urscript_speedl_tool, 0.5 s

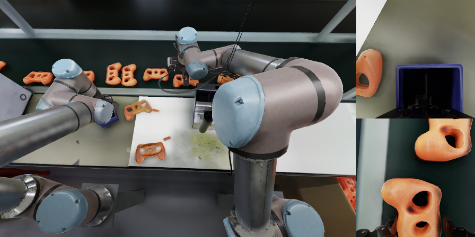R 28 741 569, 0 99 10, -3 -10 99, 73. L -377 715 358, 0 100 0, -90 0 -44, 2. Camera 757, -2 92 40, 100 2 0

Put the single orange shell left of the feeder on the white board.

speedl(in_tool([0.000, 0.002, -0.020, 0.00, 0.00, 0.00]), a=5) # right
rq_move(185) # right
speedl(in_tool([0.000, 0.000, -0.004, 0.00, 0.01, 0.00]), a=5) # left
rq_move(177) # left
